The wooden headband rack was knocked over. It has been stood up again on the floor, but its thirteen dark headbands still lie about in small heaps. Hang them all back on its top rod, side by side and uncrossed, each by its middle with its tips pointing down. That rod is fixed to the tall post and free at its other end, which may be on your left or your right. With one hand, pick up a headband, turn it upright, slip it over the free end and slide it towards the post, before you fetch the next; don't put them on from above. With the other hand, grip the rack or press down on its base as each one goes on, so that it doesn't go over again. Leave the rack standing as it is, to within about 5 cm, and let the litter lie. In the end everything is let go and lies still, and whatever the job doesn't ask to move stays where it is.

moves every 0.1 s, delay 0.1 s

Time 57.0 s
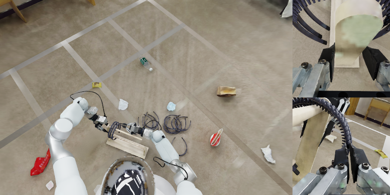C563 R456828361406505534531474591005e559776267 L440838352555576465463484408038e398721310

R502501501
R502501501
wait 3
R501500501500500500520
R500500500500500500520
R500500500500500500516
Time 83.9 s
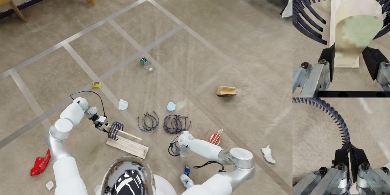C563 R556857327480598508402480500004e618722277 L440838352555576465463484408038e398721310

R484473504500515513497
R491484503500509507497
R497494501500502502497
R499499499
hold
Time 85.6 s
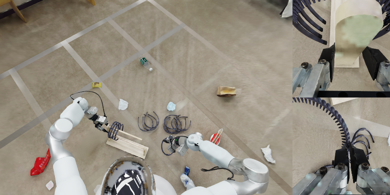C563 R537836333445580523440442555004e625717264 L440838352555576465463484408038e398721310

R487487503494512513497
R489488502494512513497
R491488502493512513497
R491488502492511513497
R492489502492510513497e501506491
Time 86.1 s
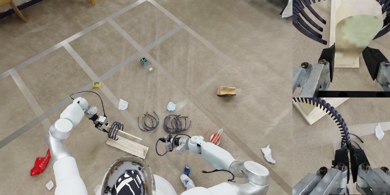C563 R529829334431567528469438572004e626719261 L440838352555576465463484408038e398721310

R493489502492510513497e501507491
R493489502492510513497
R493489502492510513497
R494490501491509514497
R494491500491508514497
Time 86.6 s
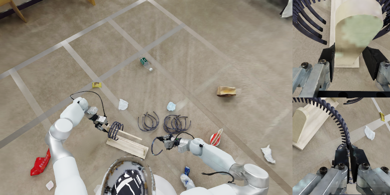C563 R524822334421552533499446584004e626721259 L440838352555576465463484408038e398721310

R494493502491507514497
R493492501490507514497
R494494501490506514497
R494494501490505515497
R494497502490505514497
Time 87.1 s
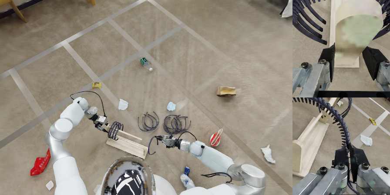C563 R520816335413535536523464590004e624725259 L440838352555576465463484408038e398721310

R495498502490505514497e493519497
R494499501490503515497e491523496
R495499503490503515497
R493500505493503515497
R490500505495501516497
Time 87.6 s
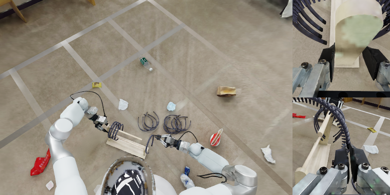C563 R517813336409515538536489592004e620735259 L440838352555576465463484408038e398721310

R483504505498500511497
R482505511501503507497
R482510507501501503497e480529492
R484517502
R490523503
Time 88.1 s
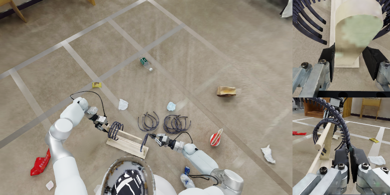C563 R508816339408502538538496592004e609752255 L440838352555576465463484408038e398721310

R491525503e477525494
R489524506504500498497e470532487
R488522511507501497497
R482512517511502495497
R477505518514501492497e476518497
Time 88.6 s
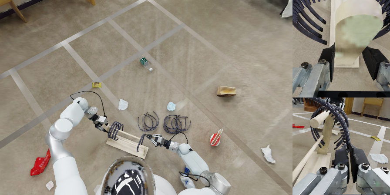C563 R501827341407503537537487592004e597764252 L440838352555576465463484408038e398721310

R470498517509500496497
R466496516503501499497
R468499513
R468498511501500500497
R467499512e472512507
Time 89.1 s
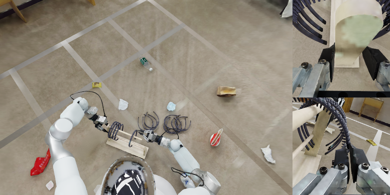C563 R486827349408505539537475590004e586771254 L440838352555576465463484408038e398721310

R467500511e472511506
R480499509
R485501508
R485502508
R483501506
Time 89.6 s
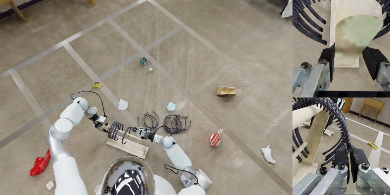C563 R474827354408505539537475590004e577774258 L440838352555576465463484408038e398721310

R486501504501499499497
R490502504
R491501504
R492501503e490503501
R493502503
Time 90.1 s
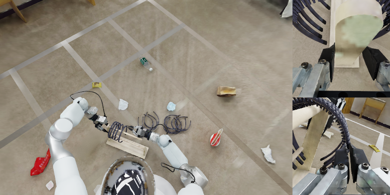C563 R468827357408505538536474590004e572775261 L440838352555576465463484408038e398721310

R493501503
R493502502
R495500502
R498500501
hold
